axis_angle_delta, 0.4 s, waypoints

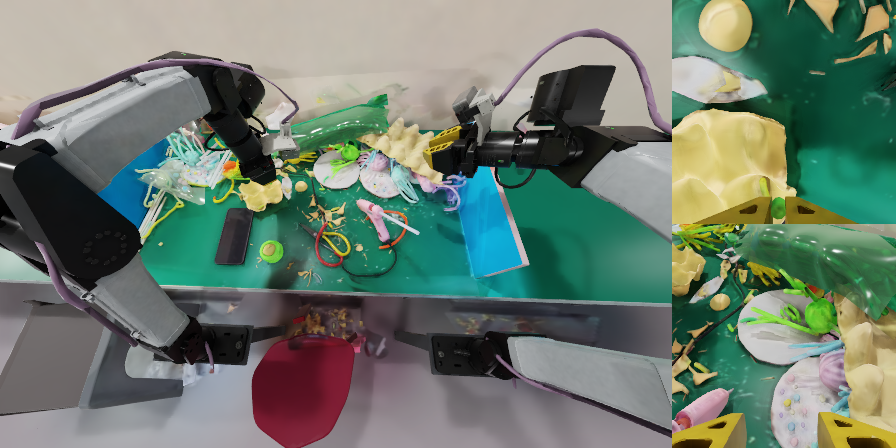R 382 -180 219, 46 75 -47, 85 -53 -3, 29. L 372 181 124, 0 -17 -99, -89 -44 8, 5. Camera 57 -3 550, 42 3 -91, 4 -100 -2

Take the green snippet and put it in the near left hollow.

right position: -0.2 -1.6 0.6; rotation: -0.83 -0.05 -0.55 1.5; gripper: 2.9
left position: -1.5 5.1 -4.2; rotation: 0.89 0.07 0.45 11.4; gripper: 0.1
